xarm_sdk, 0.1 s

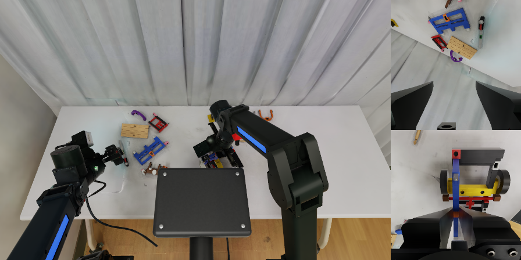R 375 -61 113, -1 16 -99, -91 -42 -6, 8. L 322 287 206, 75 -9 -66, -23 90 -38, 62. Camera 21 13 852, 52 1 -85, 2 -100 0
right.set_servo_cartesian([375.2, -60.8, 113.1, -176.6, 8.6, -64.6])
right.set_gripper_position(80)
left.set_servo_cartesian([322.2, 286.5, 206.0, -150.1, 40.3, -145.1])
left.set_gripper_position(626)

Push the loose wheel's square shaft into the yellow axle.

right.set_servo_cartesian([359.2, -60.2, 105.5, -179.3, 9.9, -57.4])
right.set_gripper_position(0)
left.set_servo_cartesian([323.2, 286.7, 210.1, -149.7, 40.9, -144.9])
left.set_gripper_position(636)
